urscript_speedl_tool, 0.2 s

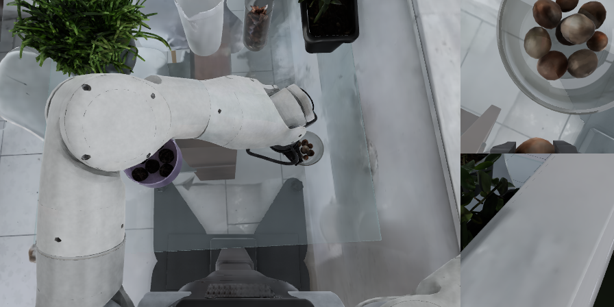R 514 446 404, -41 56 72, 87 -1 49, 79. L 136 753 195, 21 98 3, 46 -7 -89, 17. Camera 855, 0 97 22, 100 0 0

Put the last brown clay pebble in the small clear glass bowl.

speedl(in_tool([0.000, 0.000, 0.000, 0.00, 0.00, 0.00]), a=5) # right
rq_move(0) # right
speedl(in_tool([0.111, 0.047, 0.065, -0.05, 0.04, 0.10]), a=5) # left
rq_move(242) # left
